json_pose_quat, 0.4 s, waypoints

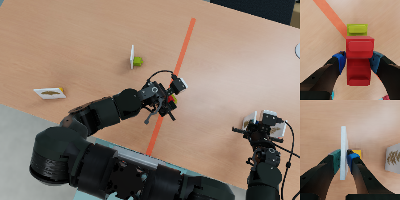R 306 -323 94, 69 9 -72, 8 -100 -4, 5. L 283 -7 82, 20 -18 -96, -64 -76 1, 32. Camera 21 -35 1050, 25 8 -96, 31 -95 0
{"right": {"position": [0.306, -0.323, 0.094], "rotation": [0.034, -0.927, -0.030, -0.373], "gripper": 0.005}, "left": {"position": [0.283, -0.007, 0.082], "rotation": [0.050, 0.931, -0.339, 0.125], "gripper": 0.032}}

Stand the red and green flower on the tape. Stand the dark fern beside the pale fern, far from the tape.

{"right": {"position": [0.305, -0.324, 0.096], "gripper": 0.035}, "left": {"position": [0.281, -0.007, 0.080], "rotation": [0.047, 0.931, -0.341, 0.122], "gripper": 0.061}}
